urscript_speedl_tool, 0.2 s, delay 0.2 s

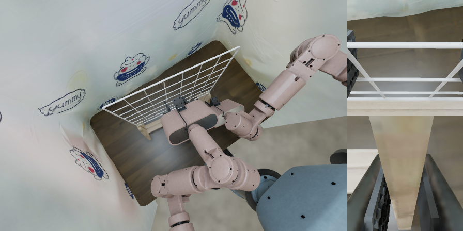R 174 781 206, -25 82 52, 90 0 43, 13. L -2 561 154, -31 71 63, 90 0 43, 52. Camera 961, 0 98 18, 100 0 0

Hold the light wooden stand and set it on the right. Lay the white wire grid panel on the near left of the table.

speedl(in_tool([-0.015, 0.195, 0.026, -0.42, -0.12, 0.34]), a=5) # right
rq_move(255) # right
speedl(in_tool([0.000, 0.000, 0.000, 0.00, 0.00, 0.00]), a=5) # left
rq_move(221) # left
